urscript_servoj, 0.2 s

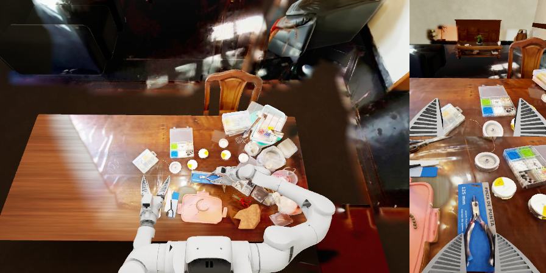R joints -6 -66 -74 -124 36 -40 25, 404 -50 65, 15 53 -83, 98 -20 4, 46. L joints 127 -3 -9 -164 -6 18 -6, 345 256 278, 94 -1 -35, -1 -100 1, 119. Camera 50 21 1415, 42 -1 -91, 0 -100 1
servoj([-0.1059, -1.1518, -1.2972, -2.1651, 0.6314, -0.7048, 0.4324]) # right
rq_move(158) # right
servoj([2.2105, -0.0565, -0.1530, -2.8591, -0.1088, 0.3097, -0.1127]) # left
rq_move(3) # left

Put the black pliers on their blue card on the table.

servoj([-0.1689, -1.1127, -1.3046, -2.1292, 0.5852, -0.6690, 0.4212]) # right
rq_move(181) # right
